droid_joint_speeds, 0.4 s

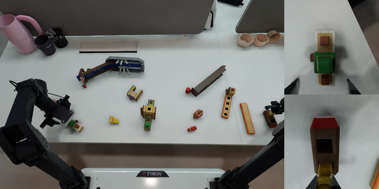R joints -42 122 104 -70 -2 133, 316 -585 61, 1 0 -100, -7 100 0, 17. L joints 25 104 82 -79 9 146, 277 404 88, -14 -22 -97, -87 50 1, 55. Camera 2 7 865, 46 4 -89, 1 -100 -4

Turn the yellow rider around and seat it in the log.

[0.00, 0.01, -0.05, 0.06, 0.00, 0.00, 1.00, 0.00, 0.00, 0.00, 0.00, 0.00, 0.00, 0.36]
